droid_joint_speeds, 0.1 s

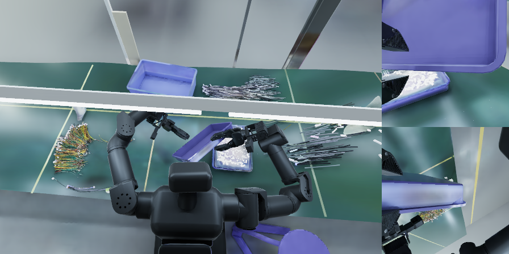R joints -22 -60 14 -113 -27 -32 79, 333 -111 390, -14 88 -46, 50 46 73, 52. L joints -97 24 -120 -56 -70 -60 62, 439 39 230, -35 -82 -44, 31 35 -89, 39. Camera -110 -24 1345, 49 3 -87, 5 -100 -1

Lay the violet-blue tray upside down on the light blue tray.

[0.13, -0.32, -0.09, -0.34, 0.05, 0.66, -0.33, 0.90, 0.01, 0.10, -0.03, 0.01, 0.15, -0.16, -0.09, 0.63]
